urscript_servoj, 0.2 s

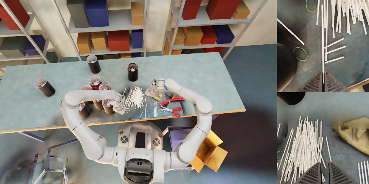R joints 13 -39 -106 -93 164 -30 -54, 566 -34 113, 21 25 -95, -1 -97 -26, 15. L joints -40 45 147 -118 -154 31 41, 413 187 43, 8 -2 -100, -24 -97 0, 2. Camera -99 10 1364, 49 3 -87, 7 -100 1
servoj([0.2289, -0.6807, -1.8492, -1.6164, 2.8667, -0.5280, -0.9442]) # right
rq_move(224) # right
servoj([-0.6969, 0.7887, 2.5651, -2.0653, -2.6843, 0.5387, 0.7088]) # left
rq_move(252) # left

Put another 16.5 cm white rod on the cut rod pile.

servoj([0.2761, -0.7226, -1.8844, -1.6557, 2.8882, -0.5384, -0.9362]) # right
rq_move(221) # right
servoj([-0.7037, 0.7827, 2.5597, -2.0642, -2.6970, 0.5423, 0.7152]) # left
rq_move(255) # left
